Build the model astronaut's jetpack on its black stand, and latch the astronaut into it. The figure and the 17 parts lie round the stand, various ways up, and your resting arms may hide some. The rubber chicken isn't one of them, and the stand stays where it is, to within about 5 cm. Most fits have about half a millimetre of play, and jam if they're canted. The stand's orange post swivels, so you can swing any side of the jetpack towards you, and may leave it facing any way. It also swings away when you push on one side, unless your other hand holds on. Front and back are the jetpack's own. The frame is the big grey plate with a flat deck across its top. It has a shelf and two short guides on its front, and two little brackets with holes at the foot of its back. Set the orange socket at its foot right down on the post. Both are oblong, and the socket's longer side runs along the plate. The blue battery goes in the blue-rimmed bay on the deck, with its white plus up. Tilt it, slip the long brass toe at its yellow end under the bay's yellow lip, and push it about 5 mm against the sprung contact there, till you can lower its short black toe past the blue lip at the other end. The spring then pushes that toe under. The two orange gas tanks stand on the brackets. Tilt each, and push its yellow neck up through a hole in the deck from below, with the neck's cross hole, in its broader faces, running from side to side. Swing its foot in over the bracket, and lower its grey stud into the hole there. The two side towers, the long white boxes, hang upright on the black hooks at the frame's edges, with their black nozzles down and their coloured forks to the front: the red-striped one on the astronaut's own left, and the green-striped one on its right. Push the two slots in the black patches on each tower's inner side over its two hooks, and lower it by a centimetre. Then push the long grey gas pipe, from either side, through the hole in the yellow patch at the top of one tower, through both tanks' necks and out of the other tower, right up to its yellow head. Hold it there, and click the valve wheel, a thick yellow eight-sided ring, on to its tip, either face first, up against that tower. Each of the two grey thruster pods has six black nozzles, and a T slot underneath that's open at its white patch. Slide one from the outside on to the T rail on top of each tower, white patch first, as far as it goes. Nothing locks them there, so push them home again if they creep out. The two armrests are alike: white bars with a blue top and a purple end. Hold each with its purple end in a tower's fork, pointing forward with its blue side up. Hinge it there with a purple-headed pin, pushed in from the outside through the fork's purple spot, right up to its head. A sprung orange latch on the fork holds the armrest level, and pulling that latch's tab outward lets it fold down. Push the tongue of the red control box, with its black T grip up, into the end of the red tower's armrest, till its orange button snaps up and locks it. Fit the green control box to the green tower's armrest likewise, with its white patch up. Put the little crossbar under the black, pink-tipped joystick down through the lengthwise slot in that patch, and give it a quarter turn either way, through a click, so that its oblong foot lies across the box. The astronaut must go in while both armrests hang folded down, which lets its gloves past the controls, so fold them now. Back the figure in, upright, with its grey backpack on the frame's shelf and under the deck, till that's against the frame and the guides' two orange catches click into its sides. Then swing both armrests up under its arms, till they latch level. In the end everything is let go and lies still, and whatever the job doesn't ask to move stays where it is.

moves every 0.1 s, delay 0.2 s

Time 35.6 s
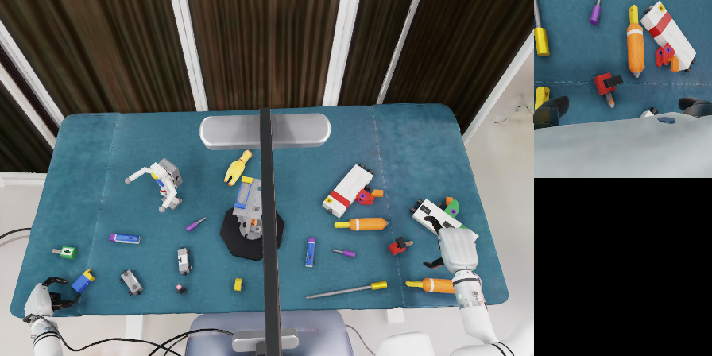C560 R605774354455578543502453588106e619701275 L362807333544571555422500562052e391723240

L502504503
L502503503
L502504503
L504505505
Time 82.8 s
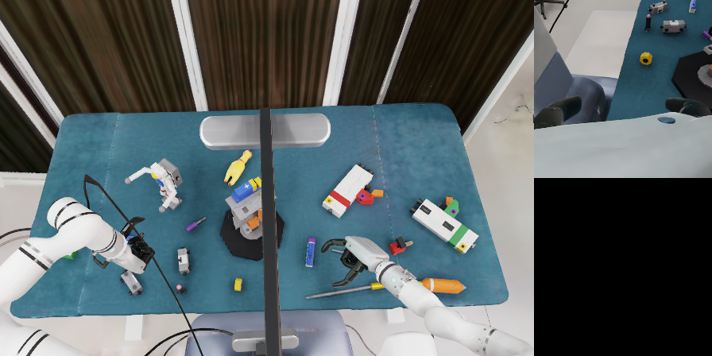C560 R541771336418554479479507598083e620695265 L422750355520541589485591461049e386675284

R521509497500503495494
R528512497501504493494
R536515497501505491500
R522509498500503494500
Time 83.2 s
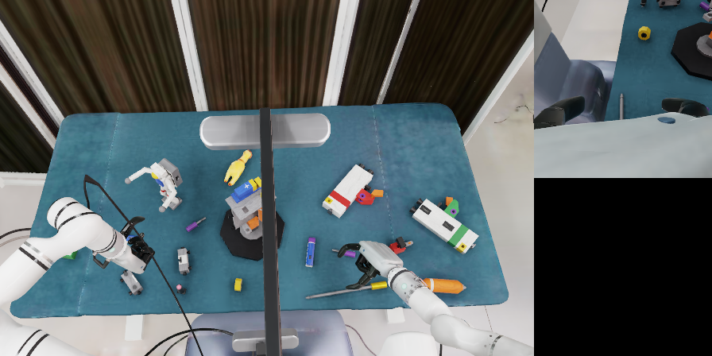C560 R551775335423561484486508599076e621692263 L422750355520541589485591461049e386675284

R523509498500503494495
R528511497501504493495
R536514496501505491500
R522509497500503494500
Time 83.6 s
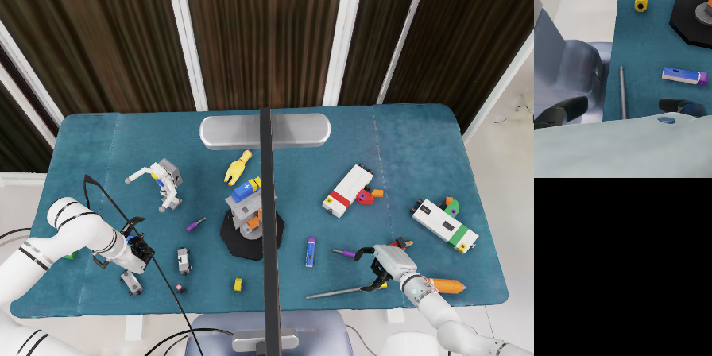C560 R562780334428569489491507599070e620691260 L422750355520541589485591461049e386675284

R522508497500502494500
R529509497501502492500
R536511496501504491500
R522507498501502494500
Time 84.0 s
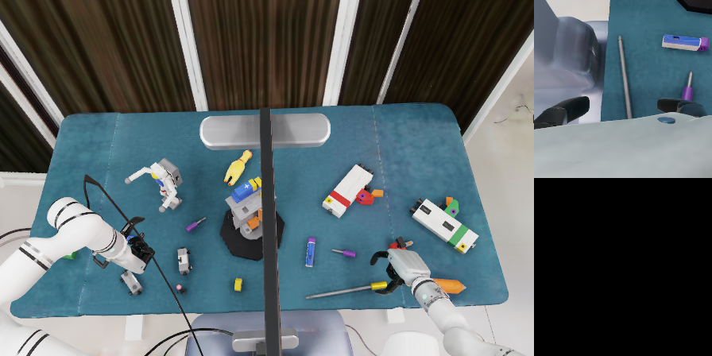C560 R573784333435576492496507600068e620690257 L422750355520541589485591461049e386675284

R522507498501502494500e500497501
R529508498501502492500e500497501
R537509497501502490500
R523505498501501494500
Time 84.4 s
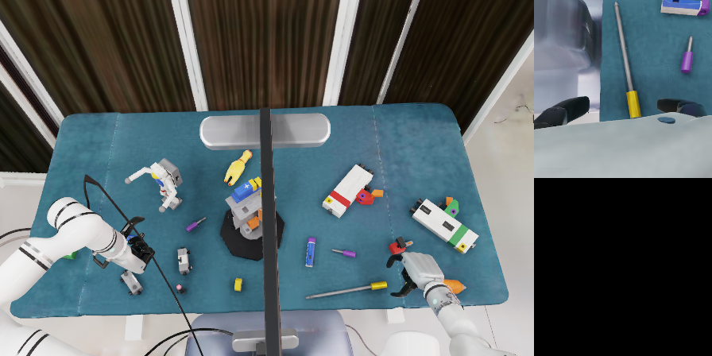C560 R584788332443582496501505600068e620690255 L422750355520541589485591461049e386675284

R523505498501502494500
R529506499501502492500
R537507498501502491500
R522504498501501495500
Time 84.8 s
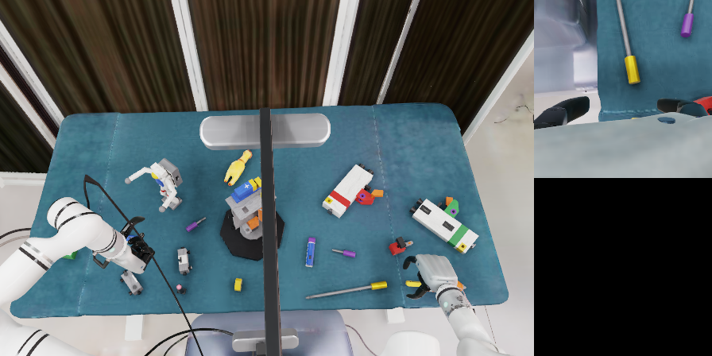C560 R595790332452588499503503600068e620690254 L422750355520541589485591461049e386675284

R522503499501501494500
R530504500501501492500
R538505499502501491500
R522503499501500494500
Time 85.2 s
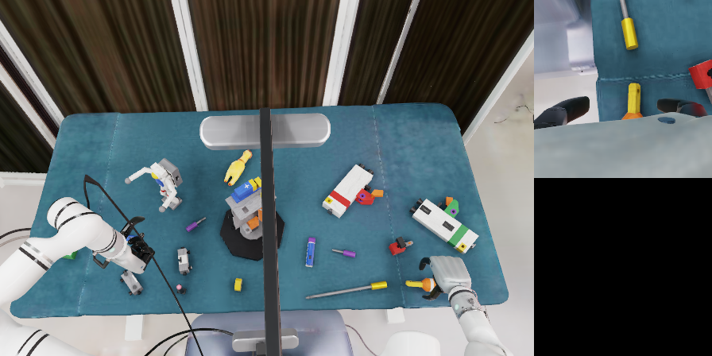C560 R607792332461592501505501600068e620691254 L422750355520541589485591461049e386675284

R520504500500500495500
R523504502500501496500
R525504502500501495500
R518503502500501497500
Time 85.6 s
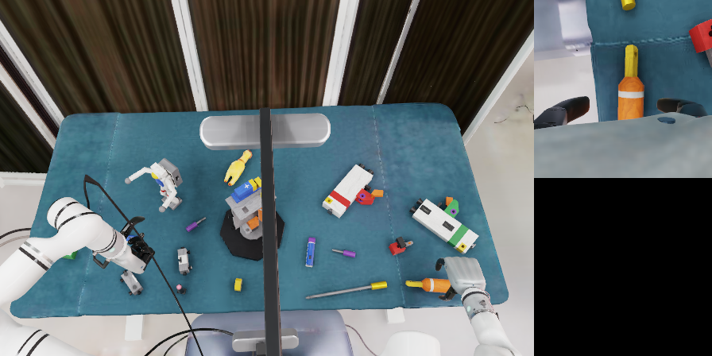C560 R618794332469595503507499600068e620692254 L422750355520541589485591461049e386675284

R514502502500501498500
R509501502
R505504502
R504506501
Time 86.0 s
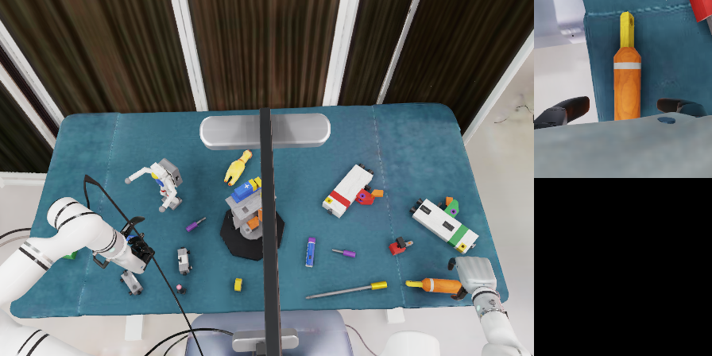C560 R625795333473596503508499600068e620693255 L422750355520541589485591461049e386675284

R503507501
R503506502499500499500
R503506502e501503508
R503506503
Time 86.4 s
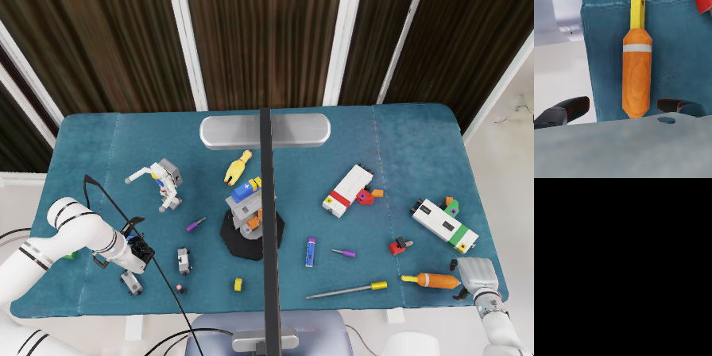C560 R627797333474597503508499600068e620694256 L422750355520541589485591461049e386675284

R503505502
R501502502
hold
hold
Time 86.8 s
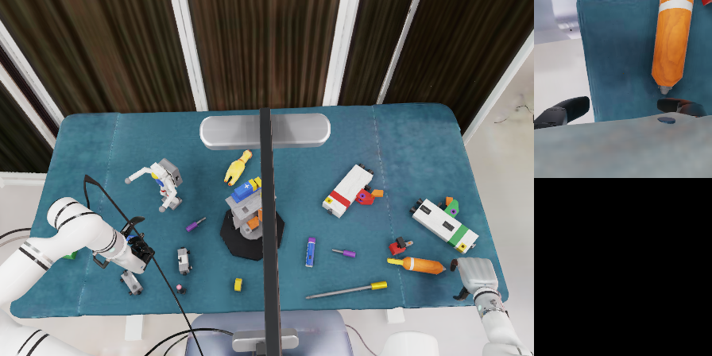C560 R628799333474597502508500600068e620696258 L422750355520541589485591461049e386675284

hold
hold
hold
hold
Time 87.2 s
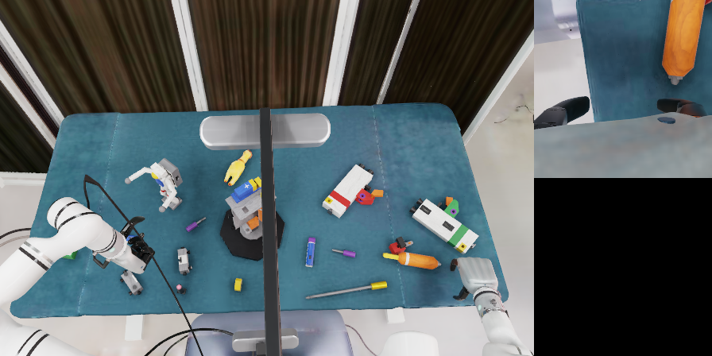C560 R628799334474597502508500600068e620696258 L422750355520541589485591461049e386675284

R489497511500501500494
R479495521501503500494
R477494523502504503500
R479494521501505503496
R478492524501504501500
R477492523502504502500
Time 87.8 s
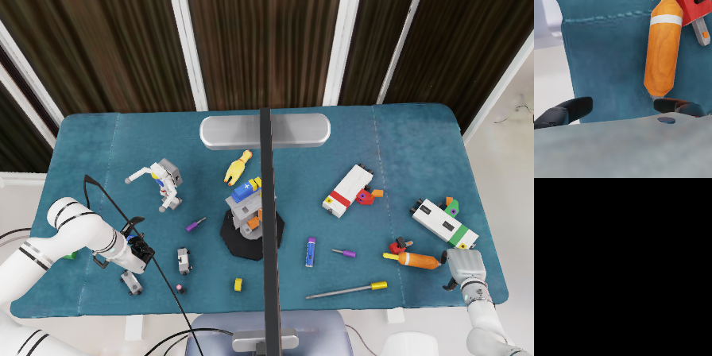C560 R621798340476597503511499599060e620698259 L422750355520541589485591461049e386675284

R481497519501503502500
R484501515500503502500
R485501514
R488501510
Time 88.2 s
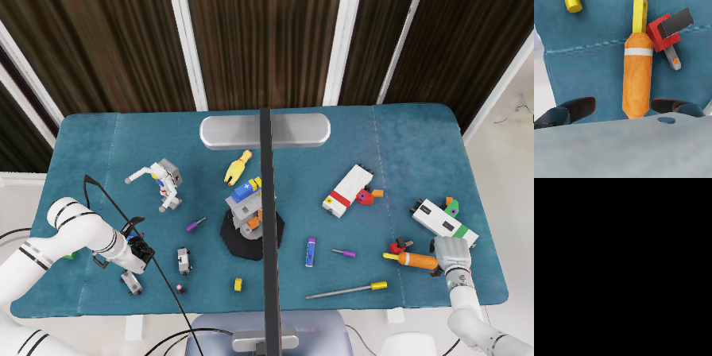C560 R613796348475597506515498599056e620699266 L422750355520541589485591461049e386675284

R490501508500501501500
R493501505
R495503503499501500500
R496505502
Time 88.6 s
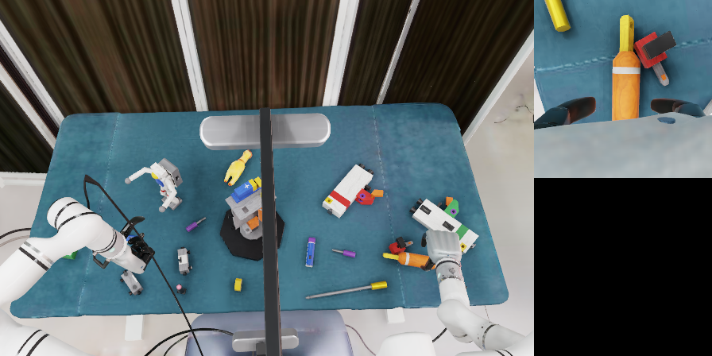C560 R609796352474596506517498599056e620700271 L422750355520541589485591461049e386675284

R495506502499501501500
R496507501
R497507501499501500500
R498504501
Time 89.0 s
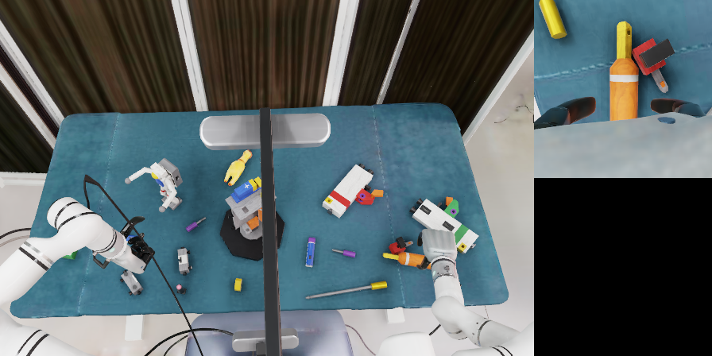C560 R607798353474596506518499598056e619702273 L422750355520541589485591461049e386675284

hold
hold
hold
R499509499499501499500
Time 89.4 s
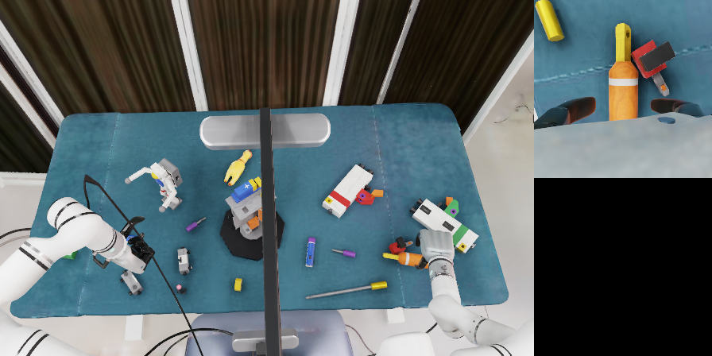C560 R606799353474596505518500598056e619704274 L422750355520541589485591461049e386675284

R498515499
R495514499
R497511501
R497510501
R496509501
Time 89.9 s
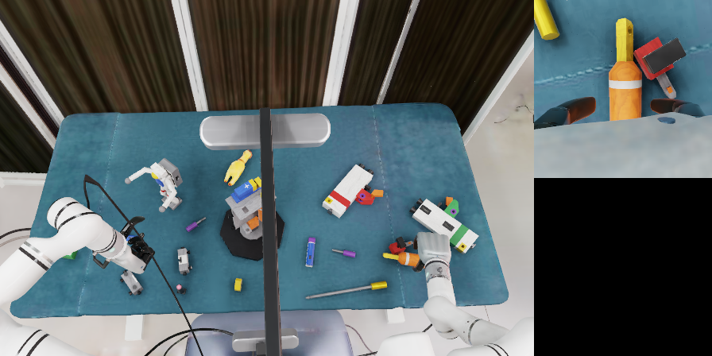C560 R606804353475597504519501598056e618707275 L422750355520541589485591461049e386675284

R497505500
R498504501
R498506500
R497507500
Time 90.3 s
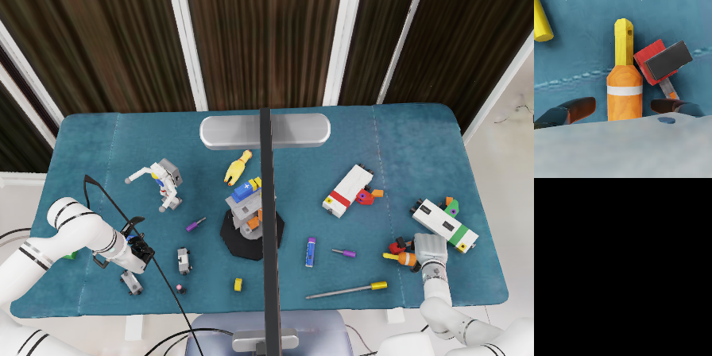C560 R605807353475597504519500598056e617710275 L422750355520541589485591461049e386675284

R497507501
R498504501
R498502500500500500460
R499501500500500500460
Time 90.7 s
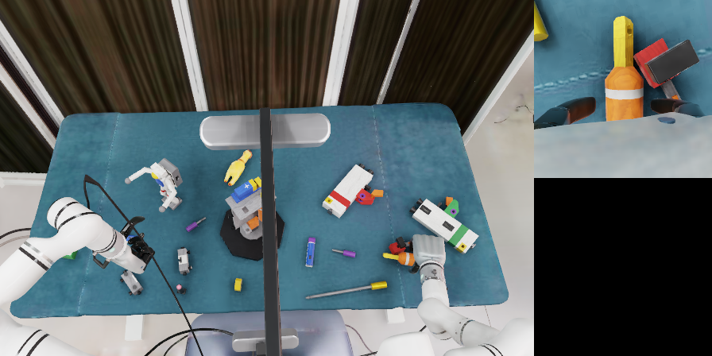C560 R604809354475597505519500598056e616712275 L422750355520541589485591461049e386675284

R500500500500500500472
R500500500500500500472
R500500500500500500472
hold
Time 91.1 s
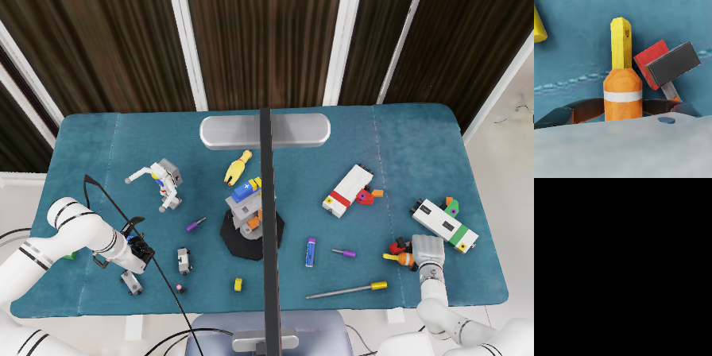C560 R604809354475597505519500598036e616712276 L422750355520541589485591461049e386675284

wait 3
R500489500
R500478500
R495472494
R488471488501500501490
R484473484
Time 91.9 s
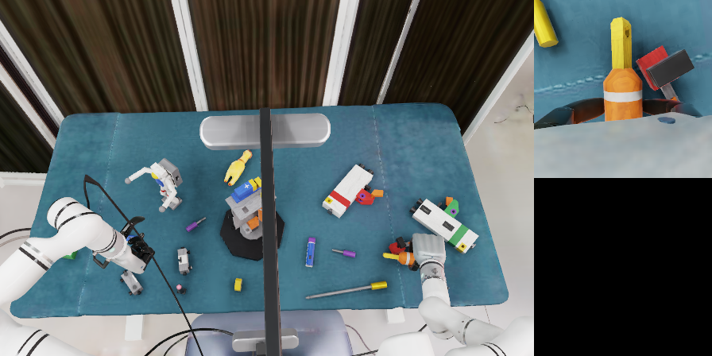C560 R603804353475597504519501598036e617708275 L422750355520541589485591461049e386675284

R482478483501500505490
R477482483502500510490
R477485485502500511490
R476484488502500512490
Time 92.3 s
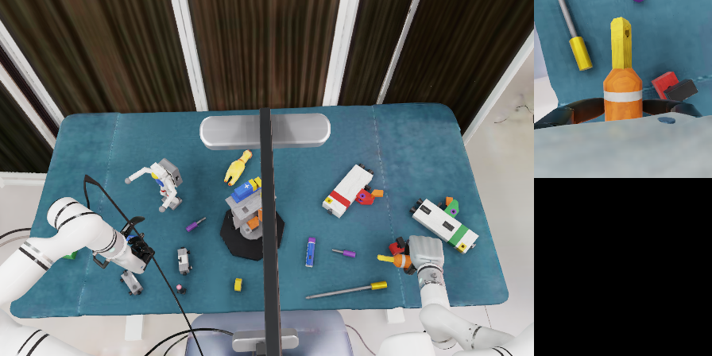C560 R595795346468595505518501598036e619702271 L422750355520541589485591461049e386675284

R473483488502500514490
R479486490501500511490
R479486492502499512490
R474483493503498515490
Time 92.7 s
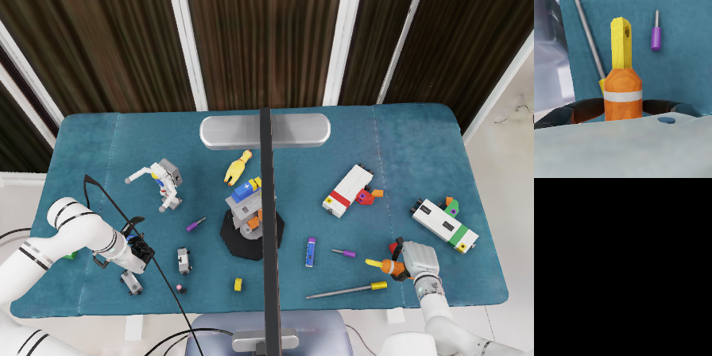C560 R584789341451587506518503598036e620698264 L422750355520541589485591461049e386675284

R482488494502498510490
R482488495502497510490
R475483496502497515490
R483488496502497510490e498496490
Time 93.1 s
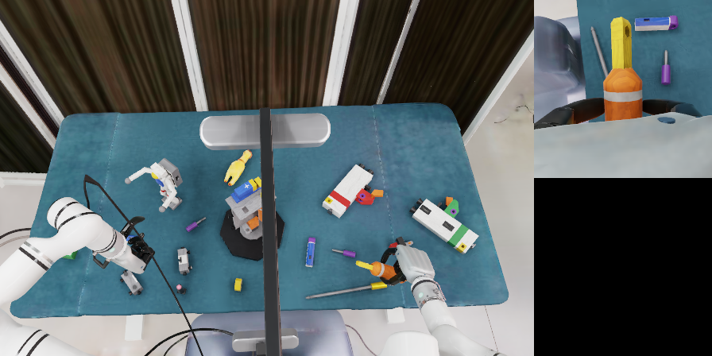C560 R575783338436576507515504599036e620695257 L422750355520541589485591461049e386675284

R484488497502498509490 L512495502502498494500
R477484496501497513490 L524491504504496488500
R480486497501497510490 L521493503504497489500
R481486498501497509490 L520493500503498489500
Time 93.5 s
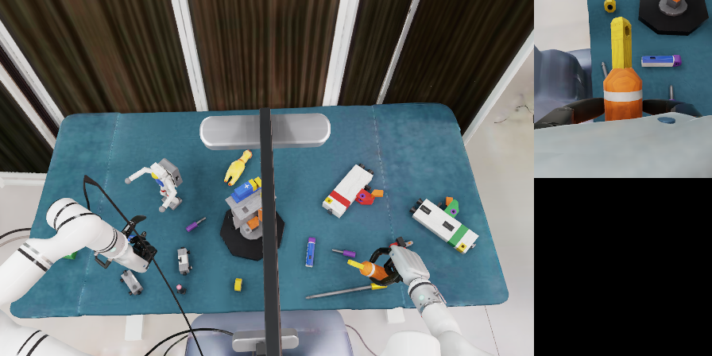C560 R566777336422562506512505599036e619695252 L425749356520538590490592463049e386676284

R474482499501498514490 L525490497502497486500
R478485499501497511490 L523491497502497488500
R479485500501496510490 L521492495501497489506
R476481501501496513490 L525490492501497486506
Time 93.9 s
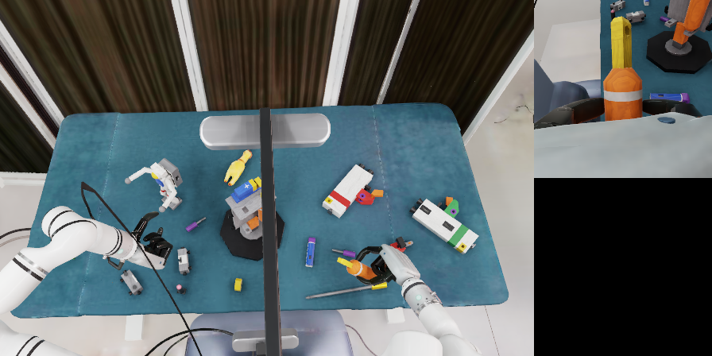C560 R556771334412547503507507600036e618697247 L434745356522530593507594467049e384679280

R480485500502496510490 L522491492501498488500
R480486500502495508490 L522492490500497487506
R474481502502494513490 L526489487499497485506
R480486502502495509490 L520492490499498488500
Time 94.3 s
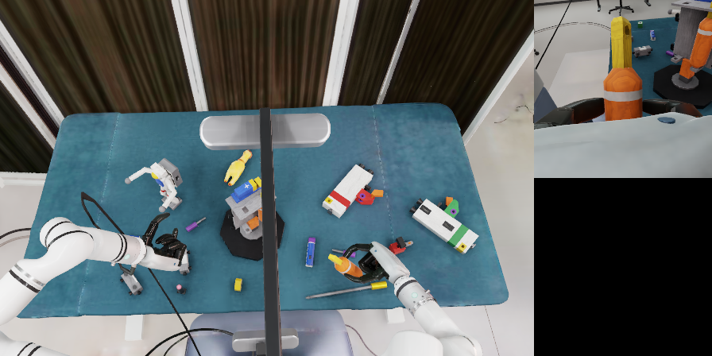C560 R547764334405530499502508600036e617699247 L443742354523525594524592470051e382682276

R481487501502493508490 L519492489499498488500
R476480502501493514490 L524490485498497485500
R481485502503494509490 L520492487498499489500
R480485502502494509490 L519492487498499489506
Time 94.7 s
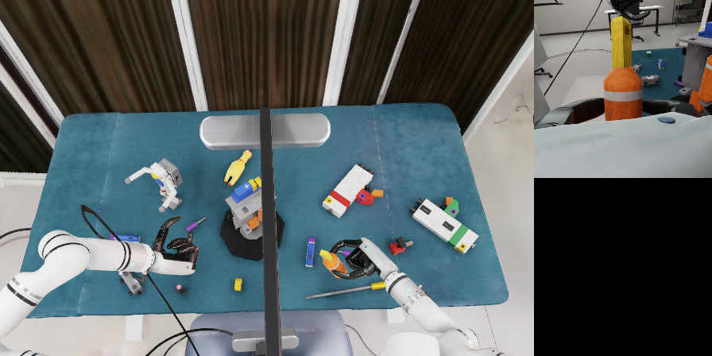C560 R538758335401513492493508599036e620698256 L452738350524521595542586470052e381686272

R475481503501492513490 L523489484497498485506e498522488
R480484502502493509490 L518492486497499488505e499519491
R480485503502493509490 L518492486496499488500
R476480505501491513490 L523491482495499486500
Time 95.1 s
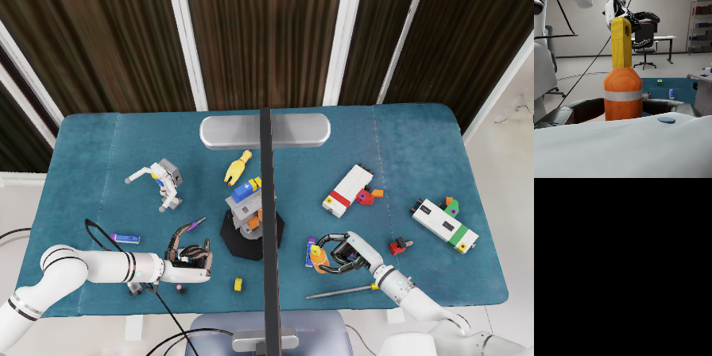C560 R530751335401497483483505598036e620699267 L461735344525520595557576469055e380692268

R479483503502492510490 L519493486496500489500
R479483503502492509490 L517493487496501489500
R476480504501491512490 L520492484494501486500
R480483503502492509490 L516494486494501489500
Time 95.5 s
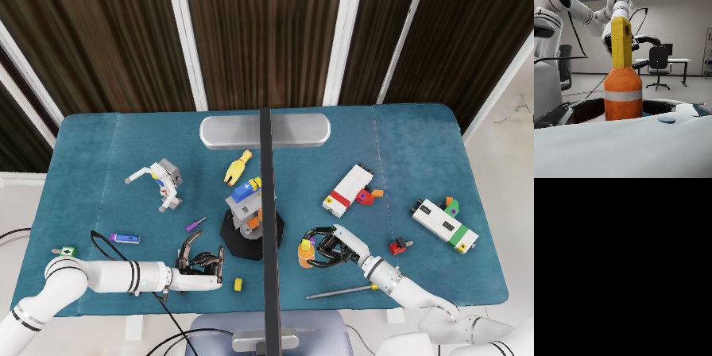C560 R522745337405483473473502596036e618702277 L468732339528521594568564465055e380698265

R479483503501492509490 L517495487494502490500
R475480506501490511490 L521494485492503488500
R479482504502491509490 L517495487494503490500
R480484503503493506490 L517497492495501492500
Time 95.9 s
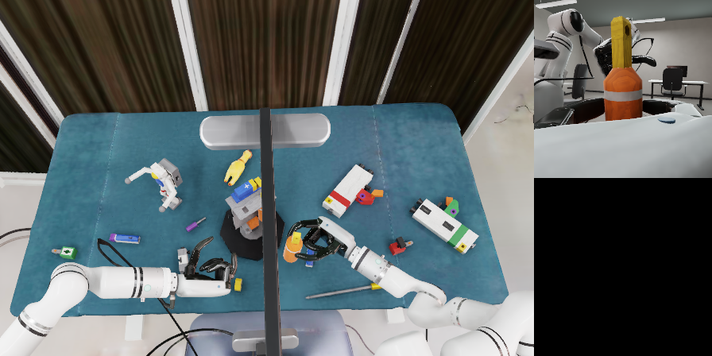C560 R514738338412469463462497593036e615705287 L476729333534523591577549459055e381704264

R480483505504494505490 L518499494495500492500
R480481505505494505490 L519498494496501492500
R484484505504496504490 L515498495496501494500
R487488503503497503490 L512498496497500495500
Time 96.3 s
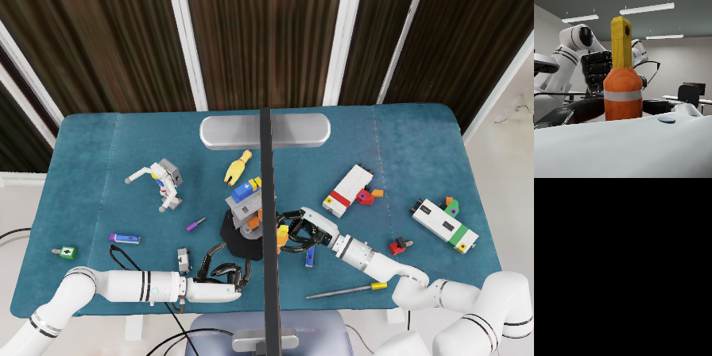C560 R505732340419463453453490588036e610707296 L483728330538525589582536455055e383710265

R490490503502498502490 L510500501498499496500e505511503
R492492503502498502490 L508501504498498497500
R493493503 L506501505498498497500
R494493502502499502490 L506501504498498498500
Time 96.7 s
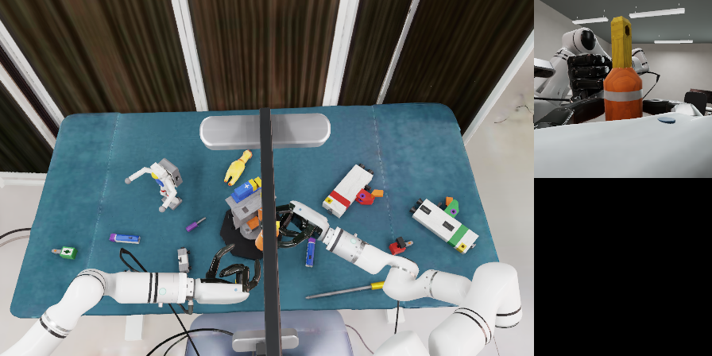C560 R500728341423463449450486586036e607708300 L487728330539526588584529454055e384714267

R494493502 L505502505498498498500
R494494502502499501490 L506501504
R494494502502498501490 L506501504499498498500
R496495502 L503501503
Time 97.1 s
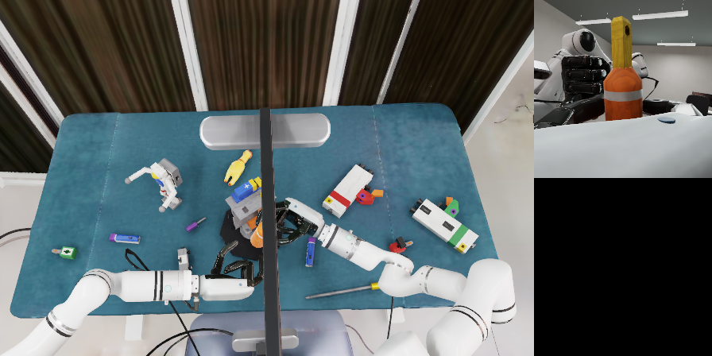C560 R498726342424462447449484585036e605709302 L489728332538527589586525456055e385716268

R499496501
R500497500
R500498500
R500498500
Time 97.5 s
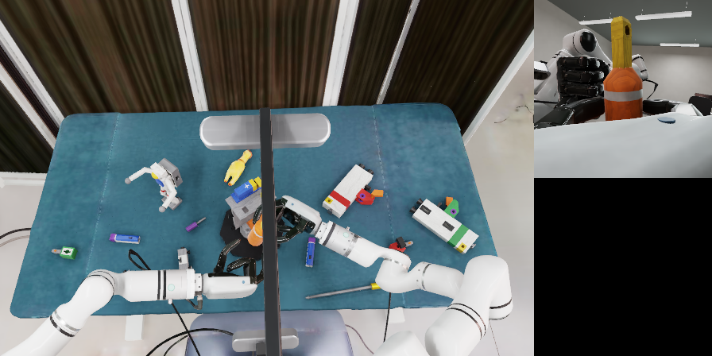C560 R497725342425463446448482584036e604709304 L490728333537527589587524457055e386717268

R500498500
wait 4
L504502508501501501500
L507503514502501502500
L507502512
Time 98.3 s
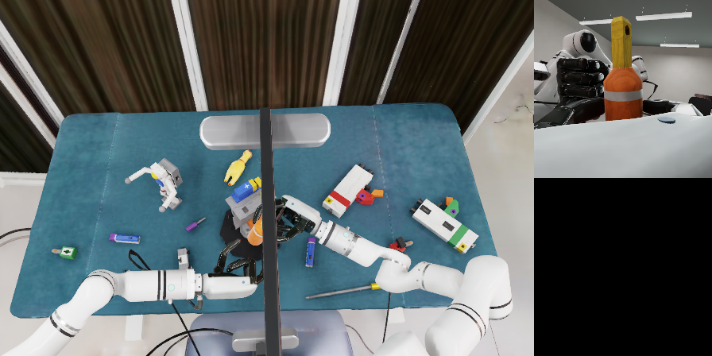C560 R497725342425462445448482584036e604709304 L490729333537527589587524457055e386717269

L506501509
L506502508
L505501508
L504500505
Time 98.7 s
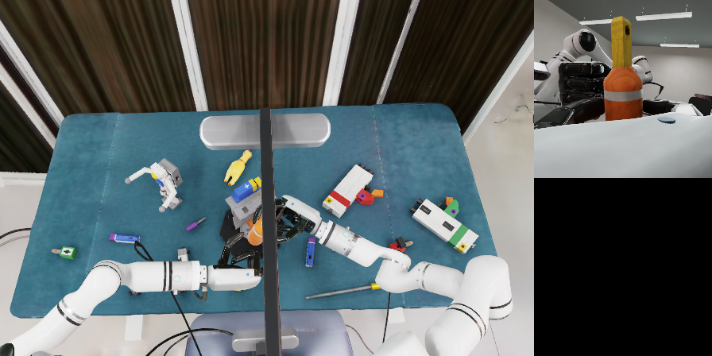C560 R497725342425462445448482584036e604709304 L492730338537526589586526457055e387717274

L503500505
L504501505
L504501506
L504501506
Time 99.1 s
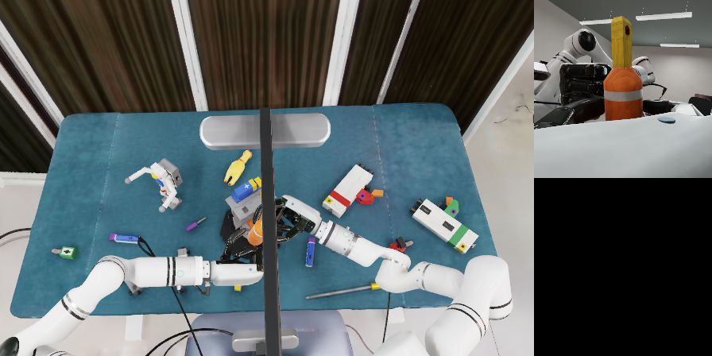C560 R497725342425462445448482584036e604709304 L493731340537526589587526457055e388717277

L503500505
L502500502501500500460
L501499500501500500460
L501499499500500500463
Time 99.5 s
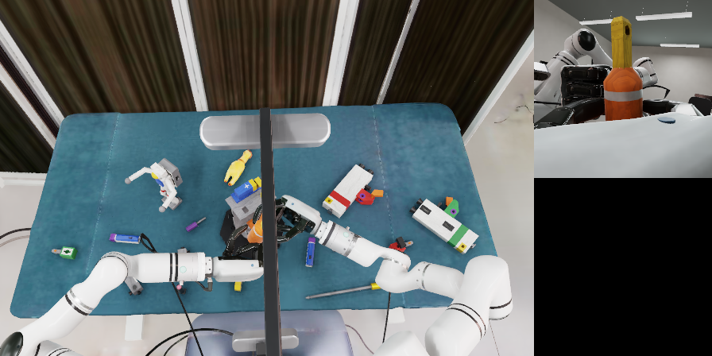C560 R497725342425462445448482584036e604709304 L494731343536526589587526457048e389718279

L502499499500501500471
L502499499500501500471
L501499499500500500471
L501499498
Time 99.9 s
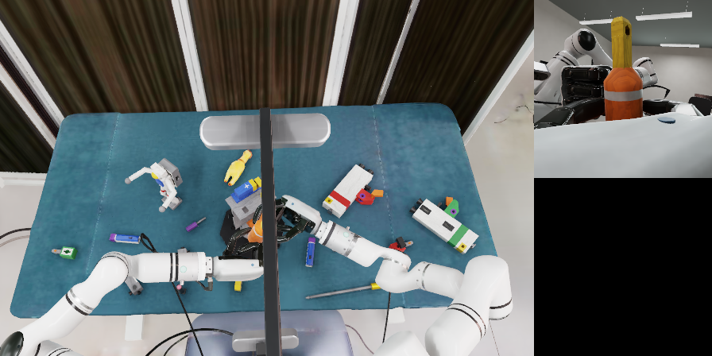C560 R497725342425463445448482584036e604709304 L494731343536526590587526457035e389718279

L501499498
hold
hold
hold
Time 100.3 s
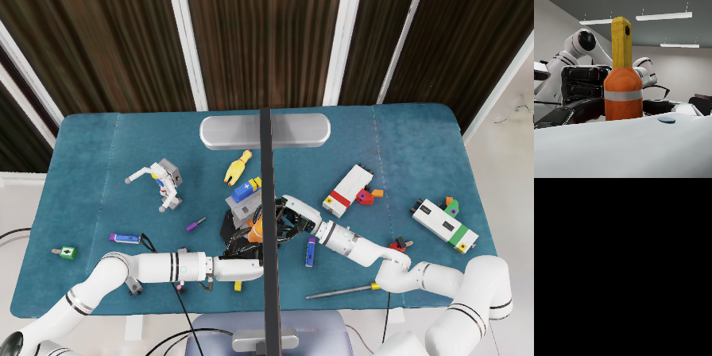C560 R497724342425462445448482584036e604709304 L494731343536526590587526458035e389718279

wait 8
R500500500500500500533
R500500500500500500533
R500501500499500500524
R500501500499500500506
hold
hold
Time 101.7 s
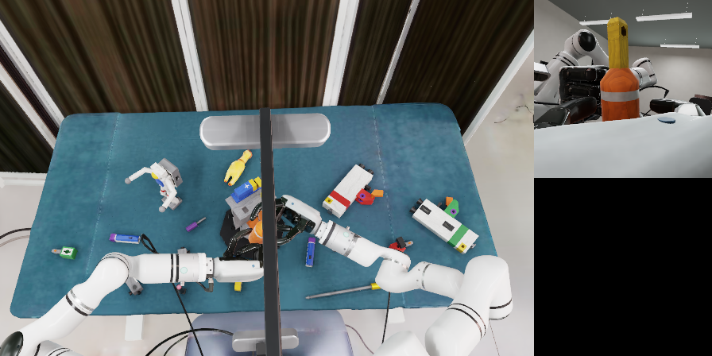C560 R497724342425462445448482584054e604709304 L494731342536526589587526457036e389718279

hold
R508504506
R516507511501501500500
R520510513 L500505496496506497490
R520509512 L500510490491512494490
R523512513499504497500 L501513490488513494490
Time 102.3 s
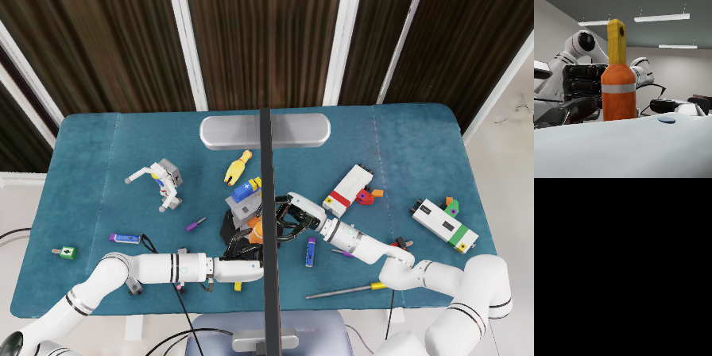C560 R501726346425462446449482584054e604708304 L494732342538526589586525456036e390718279

R527513514497508494500 L502513492489511495490
R527513513496509493500 L502511494492509496490
R528513512496510493500 L502514494490508496490
R531513510495510492500 L503517494488508497490
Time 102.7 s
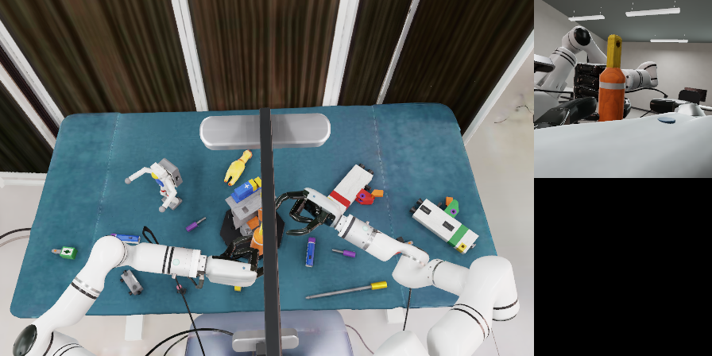C560 R510731351420464452454486588054e606706302 L494736339554534577579512440036e394722283

R529512510495509493500 L503516496490507498490
R529512508495509493500 L504519497489505499490
R532514506495510492500 L504524497486503501490
R530513506495510493500 L503522497488502502490
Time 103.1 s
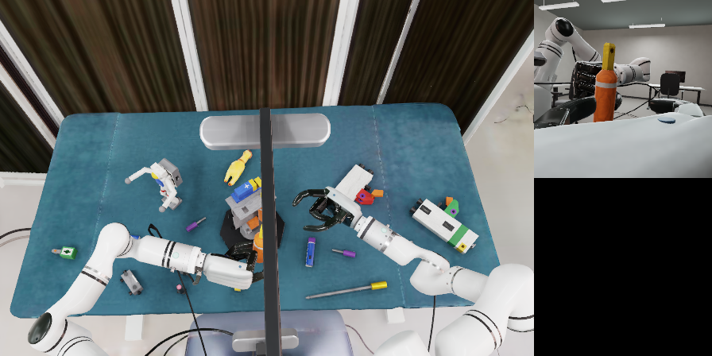C560 R521735356411470465465496594054e612700296 L495743337562541566573500432036e398724288

R530512505495509493500 L503519499490498504490
R532512505495510492500 L503521501490494507490
R530511506496509493500 L503519501493494507490
R530511505495509493500 L501517502495493508490
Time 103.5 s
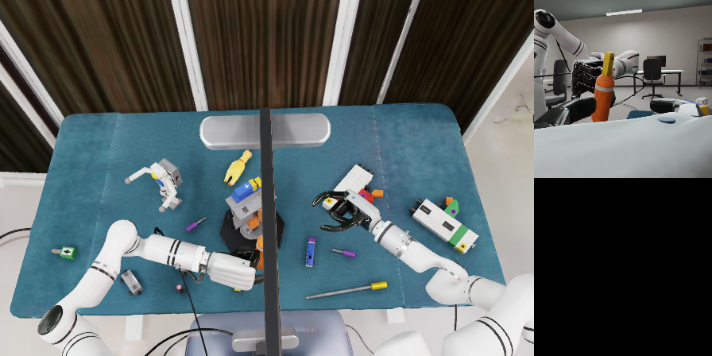C560 R533741358405478479477505597055e615695290 L496751337560555559574491433036e400725291

R533512505495509492500 L500516503495491509490
R531511505495509493500 L500514502497492508490
R530511506495508493500 L500512503498492508490
R532511507495509492500 L499513503498491509490
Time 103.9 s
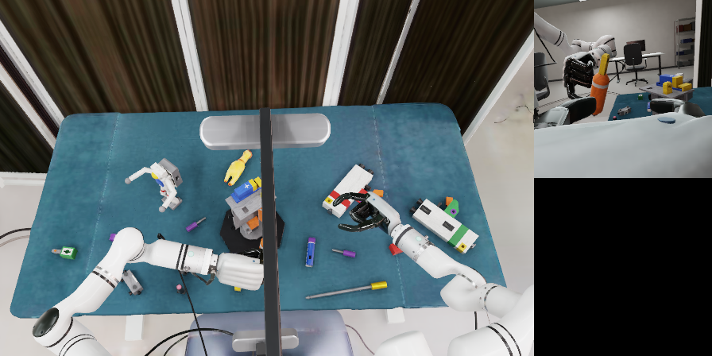C560 R545746361401488493491514599055e618689285 L497758338546566559582494442036e398724289

R532511507495509492500 L499512503498491508490e495497496
R518506503497505496500 L499513504499489509490e495494498
R506501501 L501514506499486510490
L501515506500485511490
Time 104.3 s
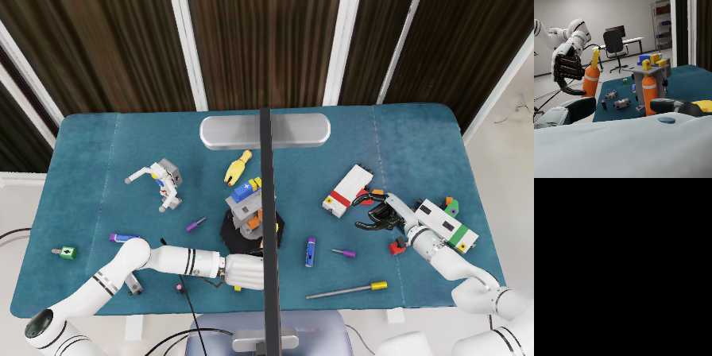C560 R556750363400497504504520598055e618684282 L497763340530574560589502454036e396721289

L501514507502486511490
L500513508503486511490
L500512510505486511490
L499509514508486510490
